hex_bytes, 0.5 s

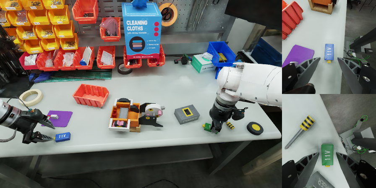R 332 632 391, 6 100 -3, -39 -1 -92, 48. L -388 603 337, 46 88 9, 21 -1 -98, 47. Camera 658, 0 73 69, 100 0 0

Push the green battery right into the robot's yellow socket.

7937FB810810C3F7FE6D58008008008008008006DC
